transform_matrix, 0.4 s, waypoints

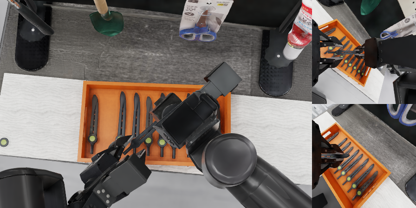R 452 -25 95, 17 19 -97, -65 -71 -25, 13. L 377 34 124, 64 -34 -69, -65 -71 -26, 30. Camera 298 -21 950, 21 2 -98, 9 -100 0
right matrix: 0.739 -0.651 0.171 0.452 -0.673 -0.715 0.189 -0.025 -0.001 -0.255 -0.967 0.095; gripper: 0.013
left matrix: 0.399 -0.652 0.645 0.377 -0.615 -0.712 -0.339 0.034 0.680 -0.261 -0.685 0.124; gripper: 0.030

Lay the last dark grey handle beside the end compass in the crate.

right matrix: 0.742 -0.648 0.173 0.451 -0.671 -0.716 0.192 -0.023 -0.001 -0.259 -0.966 0.096; gripper: 0.000
left matrix: 0.398 -0.652 0.645 0.411 -0.615 -0.711 -0.339 0.013 0.680 -0.262 -0.685 0.097; gripper: 0.032
